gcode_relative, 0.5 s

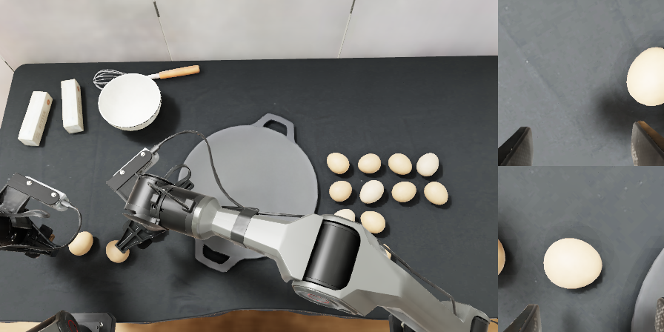R 217 176 85, 14 17 -97, 72 -69 -2, 63. L 190 397 102, 18 3 -98, -41 -90 -10, 56. Camera -2 -8 866, 38 2 -92, -1 -100 -2

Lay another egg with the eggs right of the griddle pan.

T1 G91 G1 X-2.4 Y11.8 Z-10.2 A0.5 B-0.4 C-1.2 S63.3
T2 G91 G1 X0.5 Y-0.2 Z-0.5 A0.1 B0.3 C0.0 S56.7
